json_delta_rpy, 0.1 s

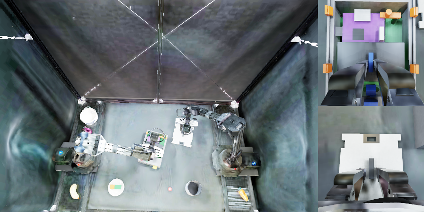R 186 -185 25, -47 10 -88, 19 98 1, 19. L 62 27 62, 43 -11 -89, -23 -97 1, 7. Camera -227 6 1251, 45 -1 -89, 2 -100 2

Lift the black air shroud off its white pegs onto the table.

{"right": {"position": {"x": -0.4, "y": 0.1, "z": 12.4}, "rotation": {"roll": 0.2, "pitch": -0.2, "yaw": 0.0}, "grip": 0.29}, "left": {"position": {"x": -0.1, "y": -0.5, "z": 11.9}, "grip": 0.00}}
